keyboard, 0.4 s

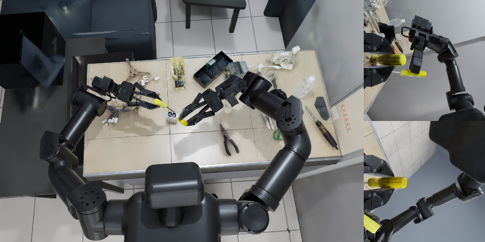R -3 1010 327, -82 22 -53, -55 -55 63, 22. L -107 1028 408, 94 2 -33, -32 26 -91, 22. Camera 1276, -1 95 31, 100 1 0

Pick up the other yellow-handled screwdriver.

R> d2 f12 w5 x22 L> a4 f13 s4 x22
